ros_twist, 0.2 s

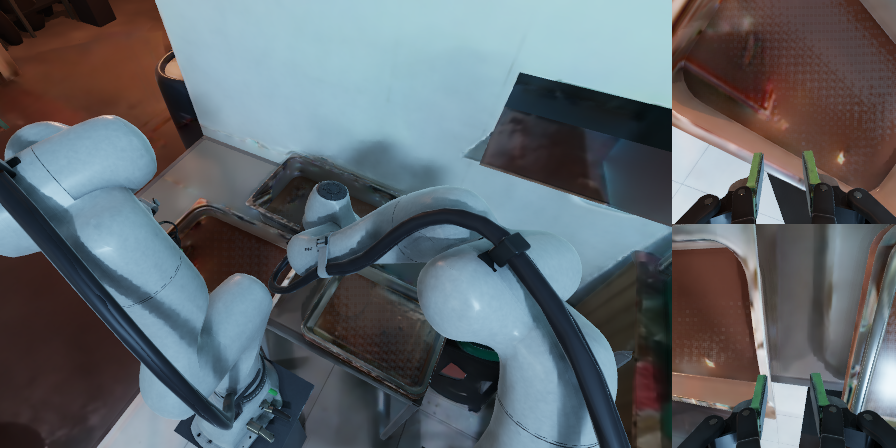R 334 295 167, -10 22 -97, 1 -98 -22, 41. L 198 681 143, 26 -14 -96, 61 -74 28, 38. Camera -90 -27 1066, 53 28 -80, 46 -89 0

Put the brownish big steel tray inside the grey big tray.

right_twist: {linear: {x: -0.044, y: 0.079, z: -0.020}, angular: {x: -0.02, y: 0.02, z: 0.04}}
right_gripper: {position: 0.041}
left_twist: {linear: {x: 0.043, y: 0.077, z: 0.006}, angular: {x: 0.06, y: -0.03, z: -0.34}}
left_gripper: {position: 0.038}
